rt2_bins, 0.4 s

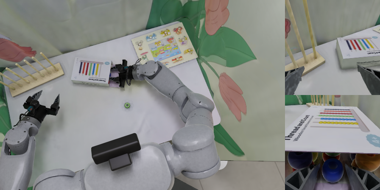R 475 -14 19, 37 84 -40, 91 -41 0, 35. L 415 257 147, 77 -45 -46, -50 -87 0, 78. Camera 25 -47 1195, 24 -8 -97, -31 -95 0

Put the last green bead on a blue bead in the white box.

0 97 84 147 128 127 128 146 128 128 128 128 128 128 0
